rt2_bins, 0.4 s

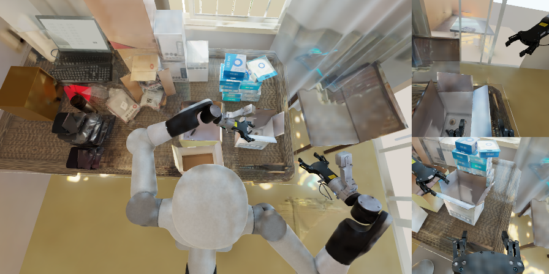R 256 -434 352, 76 30 -58, 37 -93 1, 69. L 385 -204 281, -9 -85 -52, -99 4 11, 69. Camera 80 10 1119, 30 2 -95, 7 -100 0

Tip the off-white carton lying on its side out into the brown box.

0 128 128 128 128 128 128 0 128 149 123 128 128 128 0
